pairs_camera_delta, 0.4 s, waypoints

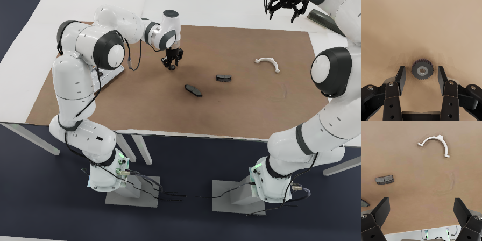R 444 -444 924, 1 50 87, 98 18 -12, 88. L -47 -320 1229, -1 46 89, 81 -52 28, 51. Camera 969, 1 -45 -89

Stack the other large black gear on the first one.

L: position x=-4 y=-15 z=-25 rotation rx=+0.4 ry=-0.2 rz=-0.3
